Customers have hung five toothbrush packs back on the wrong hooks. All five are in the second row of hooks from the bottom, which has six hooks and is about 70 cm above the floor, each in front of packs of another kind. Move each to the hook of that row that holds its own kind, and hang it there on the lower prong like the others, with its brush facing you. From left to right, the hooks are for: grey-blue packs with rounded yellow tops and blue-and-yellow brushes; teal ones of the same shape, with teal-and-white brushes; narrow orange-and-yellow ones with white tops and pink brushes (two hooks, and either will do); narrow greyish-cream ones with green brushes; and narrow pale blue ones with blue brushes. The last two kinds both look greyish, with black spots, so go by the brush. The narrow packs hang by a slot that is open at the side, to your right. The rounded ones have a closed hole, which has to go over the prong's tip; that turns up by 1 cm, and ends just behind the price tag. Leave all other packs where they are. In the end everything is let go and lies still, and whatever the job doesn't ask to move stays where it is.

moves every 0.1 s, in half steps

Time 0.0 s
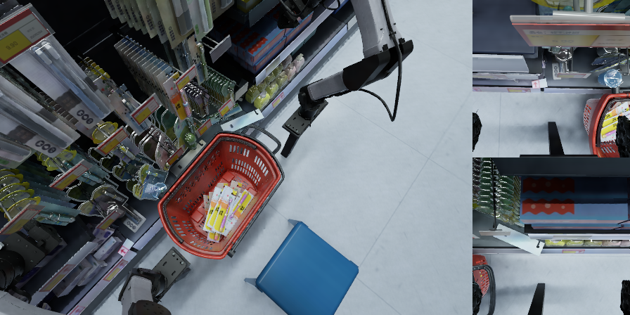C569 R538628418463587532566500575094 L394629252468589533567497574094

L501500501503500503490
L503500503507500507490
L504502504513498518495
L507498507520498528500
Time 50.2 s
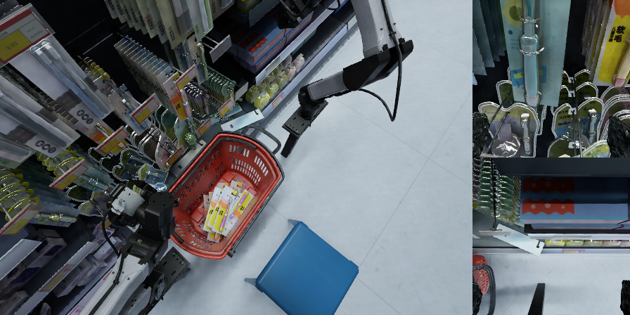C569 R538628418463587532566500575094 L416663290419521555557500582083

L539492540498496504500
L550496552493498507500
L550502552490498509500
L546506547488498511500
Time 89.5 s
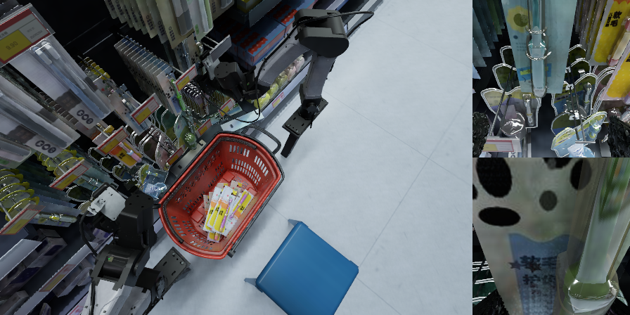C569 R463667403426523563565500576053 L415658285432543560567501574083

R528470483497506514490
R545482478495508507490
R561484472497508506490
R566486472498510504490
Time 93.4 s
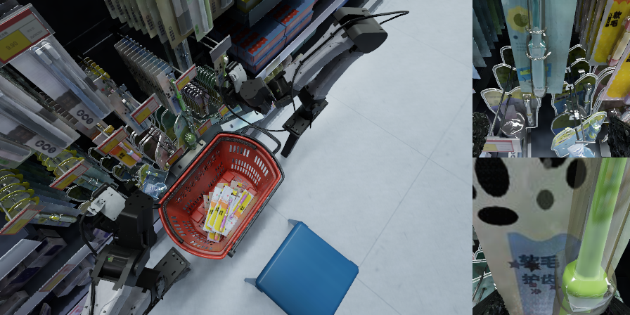C569 R484663386426523563564500576052 L415658285432543560567501574083

R532544503499516499490
R533558494496516496490
R536568489495516491490
R524564467498514489490
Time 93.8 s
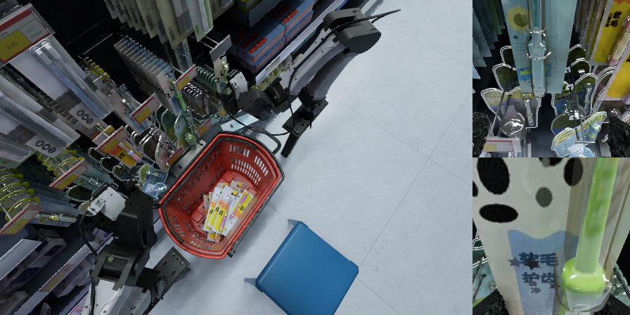C569 R485671383428527564567501574052 L415658285432543560567501574083

R514550450501512489490
R506522459502510496490
R496506466501508499490
R487504471503508497490
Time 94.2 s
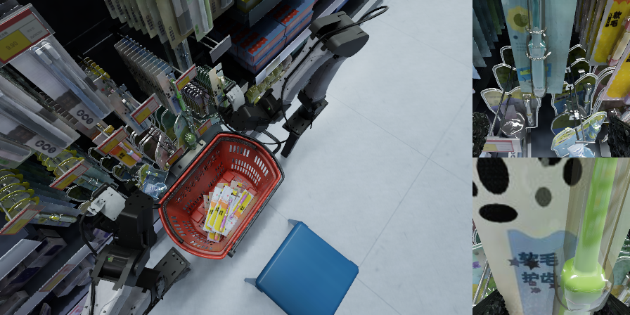C569 R484676375429532563567501574052 L415658285432543560567501574083

R474504456505502493490
R469504448505498493490
R469506445505494490490
R470510443503492489490
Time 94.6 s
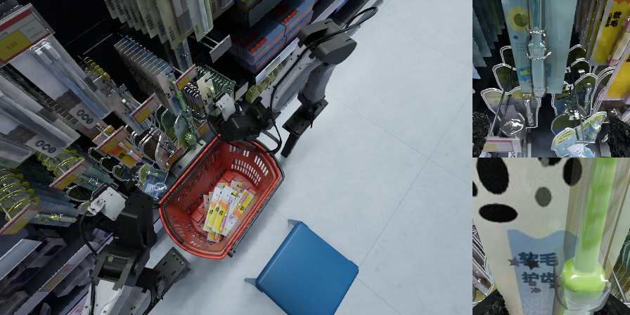C569 R475677365428534561565502576052 L415658285432543560567501574083

R474514448503490489490
R489512464503494489490
R498512474505492487490
R501510475506490486490
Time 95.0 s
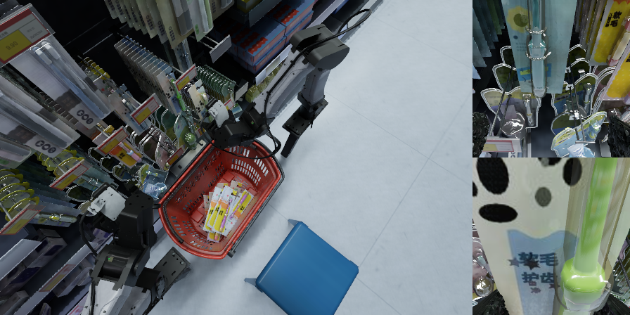C569 R471678360427536557562502578052 L415658285432543560567501574083

R491500481515492489490
R479490486523492493490
R476484492526494496490
R476476497527498500490
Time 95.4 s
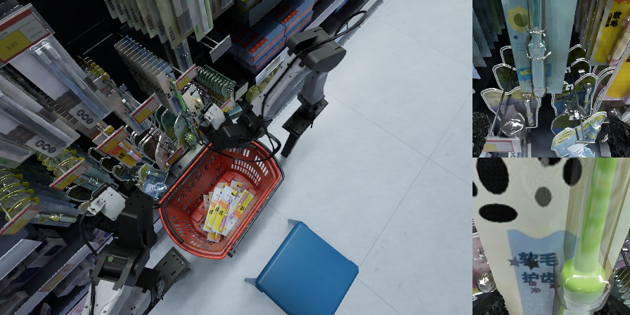C569 R468678357425536556558496581052 L415658285432543560567501574083

R484476501521500502490
R493478504517504504490
R500482508511506503490
R502486509510506502490
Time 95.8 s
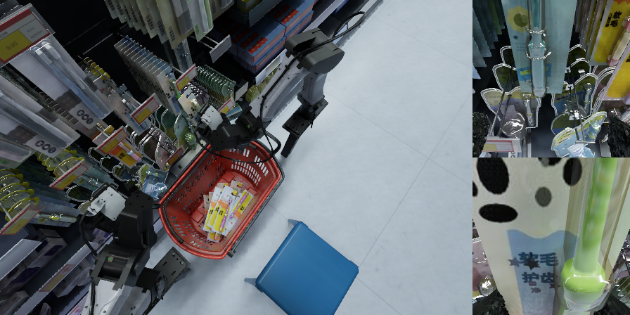C569 R466677356423533555556491583052 L415658285432543560567501574083

R504486510510506502490
R504486510508508503490
R504488510508508503490
R504488510508508503490
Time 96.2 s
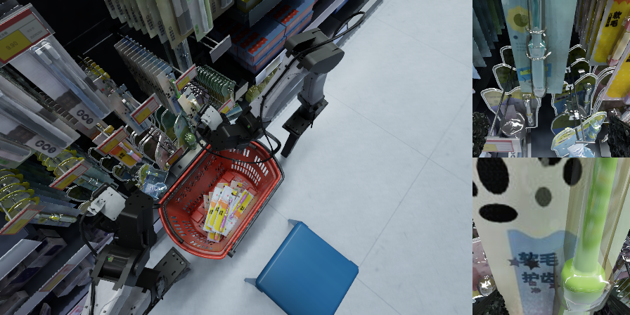C569 R465677356423533555555491583052 L415658285432543560567501574083

R504488510508508503490
R504488510508508503490
R504488510508508503490
R504488510508508503490
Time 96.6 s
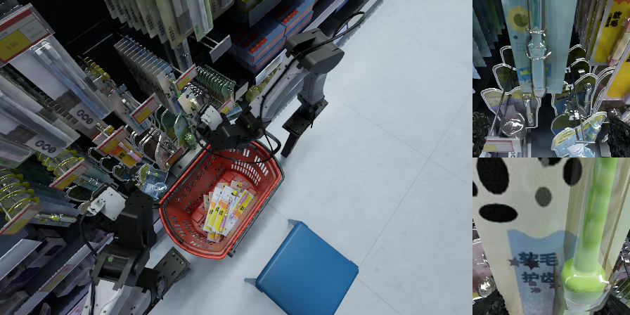C569 R465676356423533555556491582052 L415658285432543560567501574083

R505490509507506502490
R504494507506504500490
R504498504
hold
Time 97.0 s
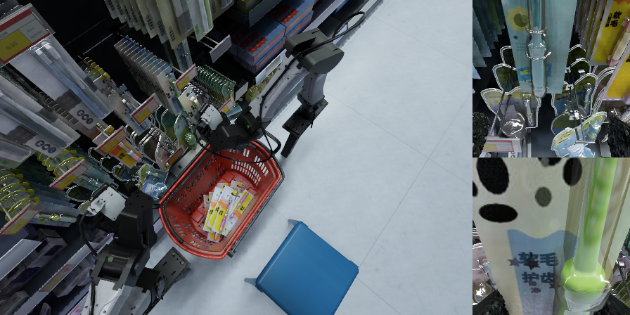C569 R465675357424530558558490581052 L415658285432543560567501574083

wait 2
R496488501500502503490
R487474501498504507490
R482466501498506510490
R481466503497506511490
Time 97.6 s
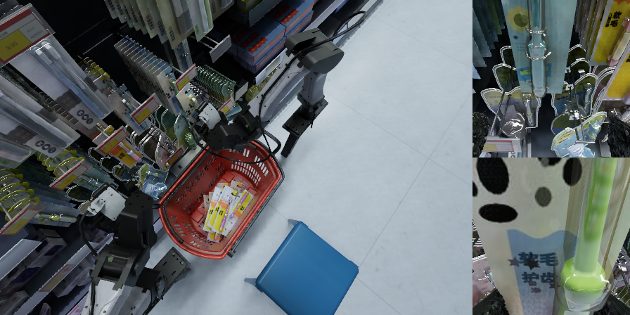C569 R463671356424528559559493580052 L415658285432543560567501574083

R481466506497508511490
R480462508495508513490
R480458505495508513490
R483460505495506513490
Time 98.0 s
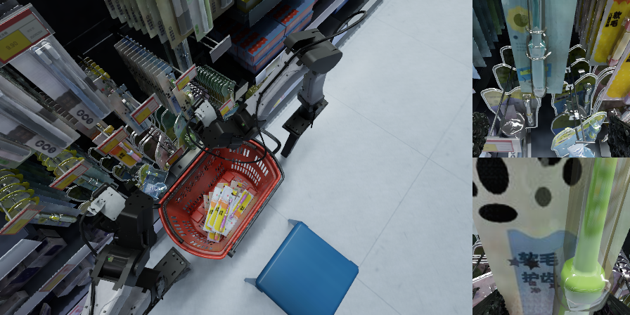C569 R460666356424525561562497578052 L415658285432543560567501574083

R491482508497504506490
R494494511
R491496511
R491498511499504501490
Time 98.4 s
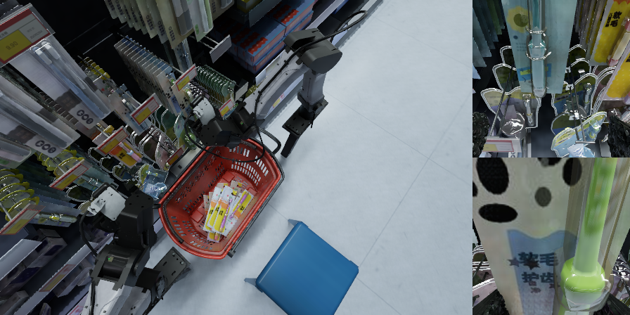C569 R459665357425524562563498577052 L415658285432543560567501574083

R490500509
R488502508
R493504507
R494504505
